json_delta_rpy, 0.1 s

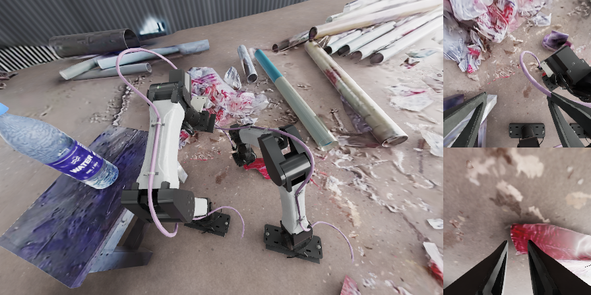R 290 53 29, -2 -1 -100, 56 -83 0, 29. L 275 220 304, 45 1 -89, 1 -100 -1, 90. Camera -93 -7 707, 56 24 -80, 24 -96 -12

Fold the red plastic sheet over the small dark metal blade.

{"right": {"position": {"x": -0.3, "y": -0.1, "z": 0.5}, "grip": 0.33}}
